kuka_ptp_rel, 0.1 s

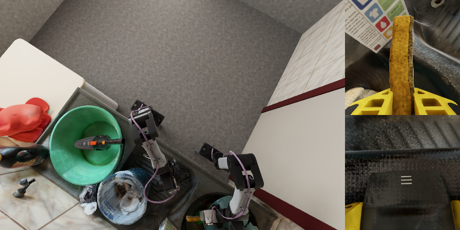R joints 53 107 61 -21 -3 -3, 236 77 116, 19 34 -92, 83 -55 -3, 87. L joints 36 83 42 -24 46 86, 305 326 194, 67 -41 -62, -72 -58 -39, 15. Camera 62 -24 1149, -13 -8 -99, -54 84 0

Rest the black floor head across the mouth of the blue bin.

R: PTP_REL {A1 0.12, A2 0.29, A3 -0.21, A4 -0.95, A5 0.16, A6 -0.16}
R: GRIP(45.4)
L: GRIP(10.9)
